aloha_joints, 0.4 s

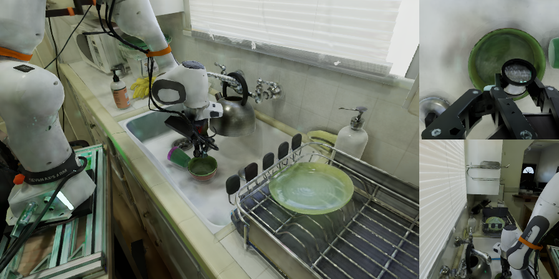R joints 47 31 -25 -141 49 164 -49, 430 104 116, 0 0 -100, -43 90 0, 35. Camera 251 -583 682, 25 78 -58, 94 -34 -5
[0.825, 0.543, -0.440, -2.455, 0.863, 2.861, -0.850, 0.40]

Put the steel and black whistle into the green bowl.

[0.767, 0.606, -0.373, -2.416, 0.917, 2.897, -0.897, 0.00]
